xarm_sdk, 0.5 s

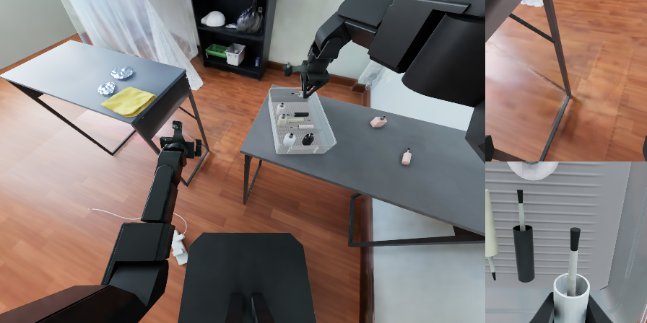R 717 -207 75, 3 0 -100, 100 3 3, 18. L 610 259 -72, 85 7 -52, 1 -99 -13, 99. Base. Camera 218 25 439, 50 0 -87, 0 -100 1
right.set_servo_cartesian([717.1, -206.8, 75.2, 178.6, -0.2, 92.0])
right.set_gripper_position(149)
left.set_servo_cartesian([610.4, 258.8, -72.0, -166.3, -57.8, -11.3])
left.set_gripper_position(841)
base.move(0.0, 0.0, 0.0)

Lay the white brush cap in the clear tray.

right.set_servo_cartesian([719.1, -204.0, 46.9, 178.9, -1.3, 91.4])
right.set_gripper_position(99)
